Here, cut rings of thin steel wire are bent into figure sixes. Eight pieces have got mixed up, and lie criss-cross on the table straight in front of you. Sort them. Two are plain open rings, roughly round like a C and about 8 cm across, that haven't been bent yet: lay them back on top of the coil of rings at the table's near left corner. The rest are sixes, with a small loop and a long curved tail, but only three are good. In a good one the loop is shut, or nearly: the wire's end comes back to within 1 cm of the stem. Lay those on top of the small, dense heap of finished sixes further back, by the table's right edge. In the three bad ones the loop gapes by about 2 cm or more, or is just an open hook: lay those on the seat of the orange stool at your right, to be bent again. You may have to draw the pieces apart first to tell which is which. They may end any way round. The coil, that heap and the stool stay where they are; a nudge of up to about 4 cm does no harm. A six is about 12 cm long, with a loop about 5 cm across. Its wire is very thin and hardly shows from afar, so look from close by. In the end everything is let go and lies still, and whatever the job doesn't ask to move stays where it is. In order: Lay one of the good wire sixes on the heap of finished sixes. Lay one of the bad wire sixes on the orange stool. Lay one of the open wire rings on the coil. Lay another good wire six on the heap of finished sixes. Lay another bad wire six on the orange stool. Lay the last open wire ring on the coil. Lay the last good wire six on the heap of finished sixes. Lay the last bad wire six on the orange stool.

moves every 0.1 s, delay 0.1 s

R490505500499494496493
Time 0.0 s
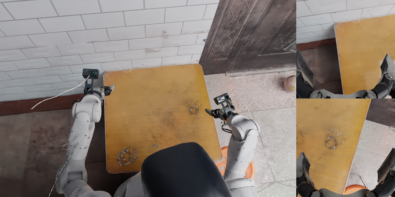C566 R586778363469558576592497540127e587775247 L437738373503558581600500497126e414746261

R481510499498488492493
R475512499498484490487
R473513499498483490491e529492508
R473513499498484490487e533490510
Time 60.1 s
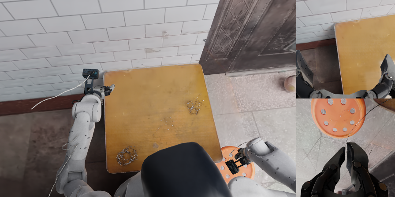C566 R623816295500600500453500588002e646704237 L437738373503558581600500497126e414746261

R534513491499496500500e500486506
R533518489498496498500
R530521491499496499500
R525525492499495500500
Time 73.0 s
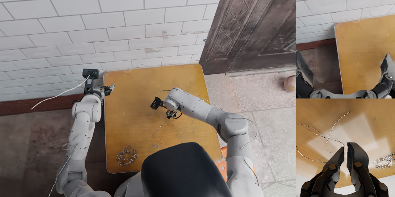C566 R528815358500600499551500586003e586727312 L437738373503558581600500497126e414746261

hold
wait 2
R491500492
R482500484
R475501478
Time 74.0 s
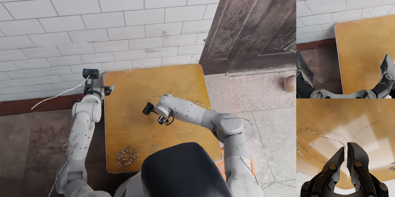C566 R515814348499600499552501585003e581728312 L437738373503558581600500497126e414746261

R477502478
R475502477
R474502476
R475502476
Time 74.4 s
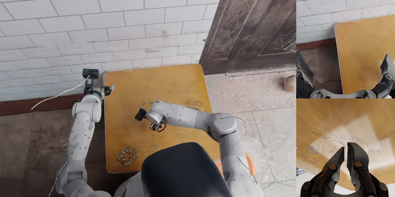C566 R504815339500600500552500585003e574727313 L437738373503558581600500497126e414746261

R476502476
R476502475e479496499
R475502476e477495499
R476501479
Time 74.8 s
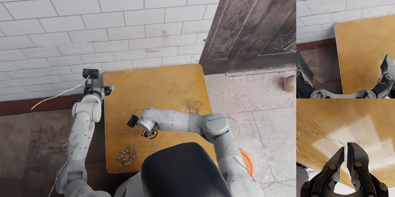C566 R494815329499600499552501585003e567728312 L437738373503558581600500497126e414746261

R476502478
R476502476
R476502476500499500498
R476503477
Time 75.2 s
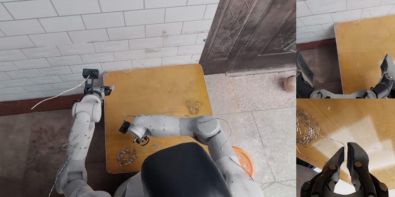C566 R483815321499600500552501586003e558728311 L437738373503558581600500497126e414746261

R477504478e475498492
R486503487e483495495
R489504491
R488505491
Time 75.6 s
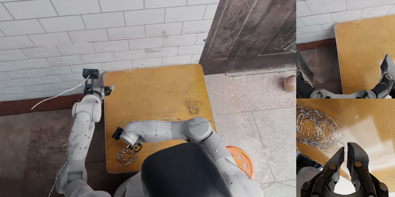C566 R475816314499600499551501586003e550728308 L437738373503558581600500497126e414746261

R489505489
R493507493
R495509495
R495509495
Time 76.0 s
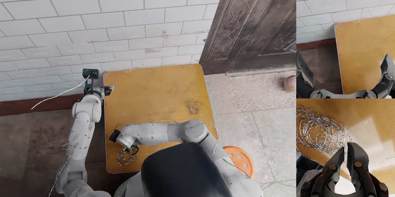C566 R471817311499600500551501586003e546729306 L437738373503558581600500497126e414746261

R497508496
R498508497500499499498
R498508498
R499506498
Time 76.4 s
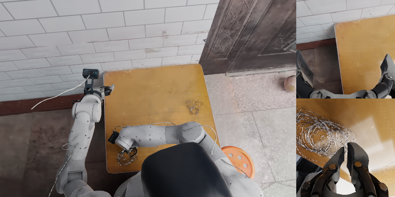C566 R470820309500600499551501586003e543730304 L437738373503558581600500497126e414746261

R499506498
R498507498
R498506499
R500503499
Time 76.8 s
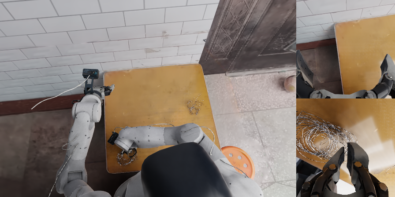C566 R469822309500600499551501586003e542731303 L437738373503558581600500497126e414746261

hold
hold
hold
hold
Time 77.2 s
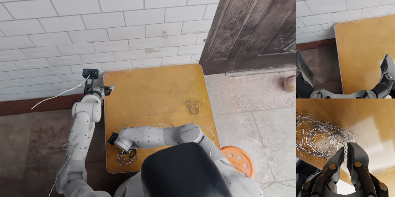C566 R469823308500600499551501586003e542732303 L437738373503558581600500497126e414746261

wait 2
R500501500501500500514
R500500500501500500513
R500500500500500500510
hold
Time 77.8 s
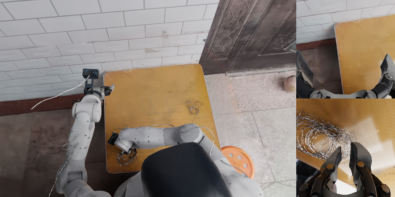C566 R469823308500600500551500586014e542732303 L437738373503558581600500497126e414746261

hold
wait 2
R504487503
R509475506500501500500
R517477514500503501500
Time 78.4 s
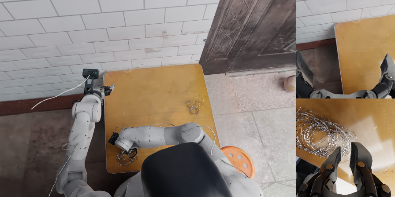C566 R471820309501600500551500586015e544731304 L437738373503558581600500497126e414746261

R524485517500504501500
R530494519500505500500
R529498518500504500500
R529500519500504500500
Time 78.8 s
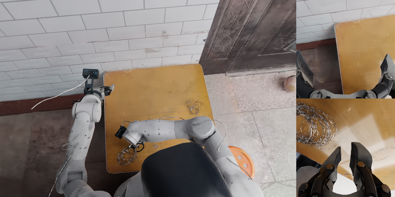C566 R481815315500600500556500583015e555727310 L437738373503558581600500497126e414746261

R529500520500504500500
R529500520500504501500
R529500519501504501500
R529500519500504500500
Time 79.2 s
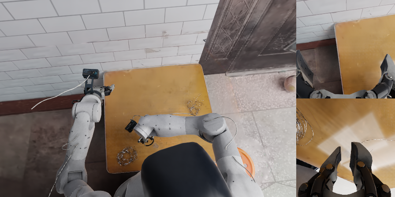C566 R494816323500600500561500580015e566726313 L437738373503558581600500497126e414746261

R529501519500504500500
R530501520500504500500
R530501519500504500500
R530501519501504500500
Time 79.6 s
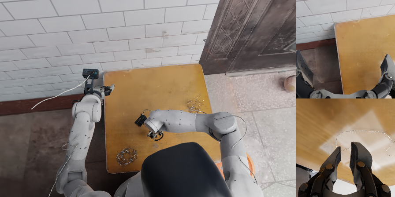C566 R506817330500600500565500576015e577725314 L437738373503558581600500497126e414746261

R530501519501504500500
R518500512
R515500511500502500500
R517501511500502500500
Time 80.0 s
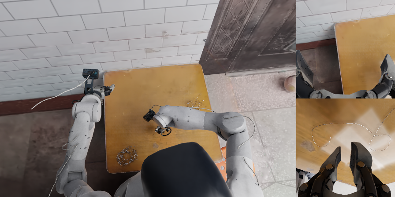C566 R516817336500600500568500573015e585724313 L437738373503558581600500497126e414746261

R516501511
R512500509500502500500
R511500508
R511500508500502500500
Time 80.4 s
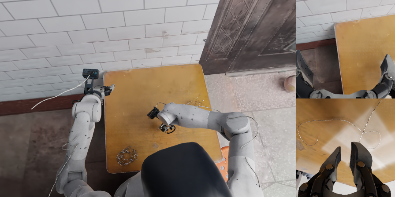C566 R522817339500600500570500571015e589724313 L437738373503558581600500497126e414746261

R508500506
R507500505
R506500505501501500500
R505500504
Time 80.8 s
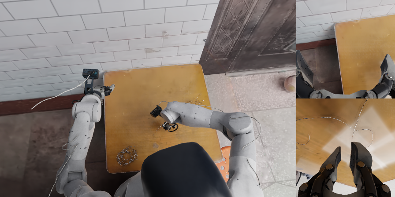C566 R525818341500600500571500570015e591723312 L437738373503558581600500497126e414746261

R505500504
R505500504500501500500
R505500504
R503499503
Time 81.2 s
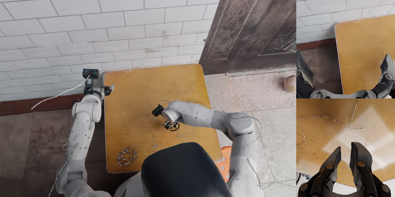C566 R528818342500600500572500569015e592723312 L437738373503558581600500497126e414746261

hold
hold
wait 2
R499508501
R499516501
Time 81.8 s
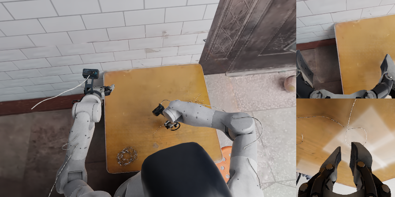C566 R528818343500600500572500569015e592723312 L437738373503558581600500497126e414746261

R500519499
R501517499
R500511499
R500507499
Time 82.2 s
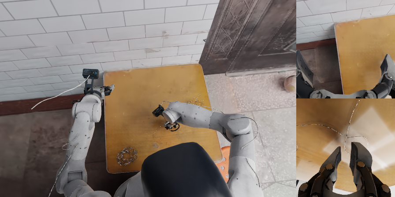C566 R528824343500600500573500569015e591726311 L437738373503558581600500497126e414746261

R500505499500500500493
R500504499500500500493
R500502499500500500488
R501502499500500500493
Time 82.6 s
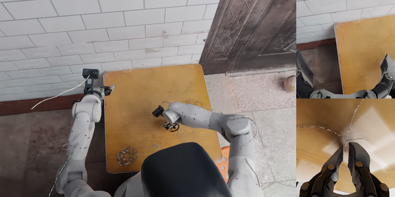C566 R528825343500600500573500569005e590727311 L437738373503558581600500497126e414746261

hold
hold
hold
R500490499
R500478499
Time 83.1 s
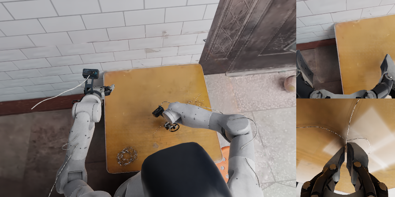C566 R528825343500600500573500569002e591726311 L437738373503558581600500497126e414746261

R499471502
R498470503
R498482502
R498492502
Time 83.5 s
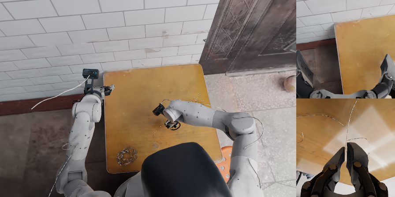C566 R528816343500600500573500569002e593722312 L437738373503558581600500497126e414746261

R499498500
R499498500
R499498500
R499498500
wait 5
R509500507500496500500
R519501515500492500500
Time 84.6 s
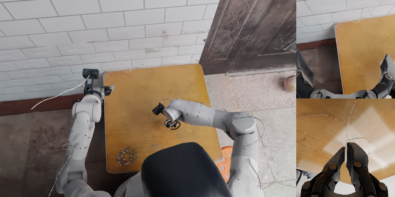C566 R528814343499600500572501570002e594721312 L437738373503558581600500497126e414746261

R528502521501490499500
R529502521501490499500
R529501521500490500500
R529501521500489500500
